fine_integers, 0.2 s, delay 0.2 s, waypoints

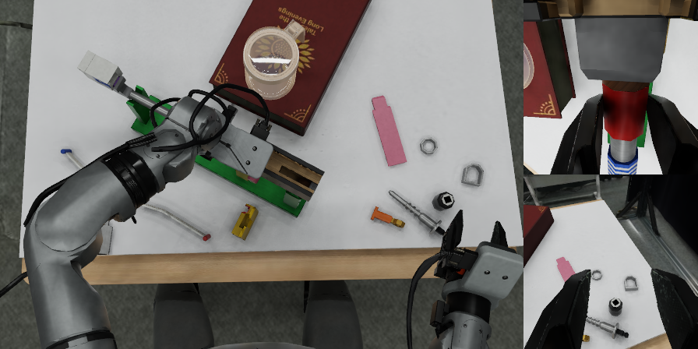R 187 -284 212, 88 -33 -34, -35 -94 0, 44. L 333 43 114, 10 -12 -99, -85 50 -15, 29. Camera 125 -11 952, 18 -1 -98, -4 -100 0
18739,-28448,21192,23765,-4253,16731,4381,33343,4302,11367,-15308,26987,-2394,2919

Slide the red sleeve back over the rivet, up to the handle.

18701,-28488,21130,23769,-4271,16790,4442,32931,3920,11166,-15240,27225,-2381,4194
